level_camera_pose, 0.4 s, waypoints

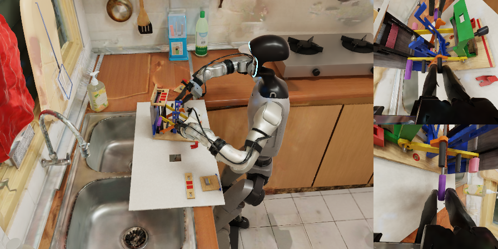R -29 844 1184, -68 64 -35, -71 -70 8, 13. L -31 829 978, -34 56 75, 79 61 -10, 8. Camera 919, 0 64 77, 100 0 0
R493711546432564465429430508013 L492707495466556575579561490008

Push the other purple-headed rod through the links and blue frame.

R493711544432564464429430507000 L492707495466556575579561490000
